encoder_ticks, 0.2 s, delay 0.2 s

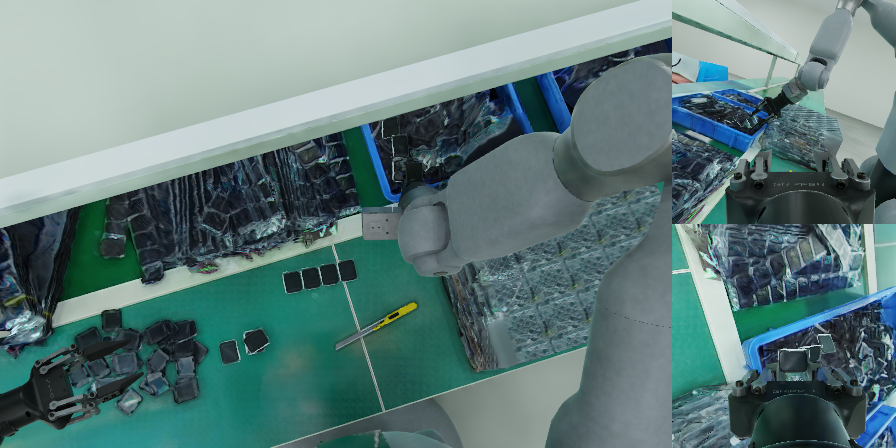R joints -127 -76 51 120 96 -26 38, 477 -185 124, 59 -9 -81, 80 -12 59, 35. L joints 151 -25 -83 -107 -71 -7 75, 249 261 283, 23 -96 -16, -91 -27 32, 51. Camera 145 5 1157, 25 -5 -97, -21 -98 0
598,1178,2624,3413,3136,1756,2476,35,3761,1764,1108,833,1240,1963,2898,51

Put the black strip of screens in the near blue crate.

584,1180,2616,3395,3128,1762,2480,24,3761,1764,1108,833,1240,1963,2898,52
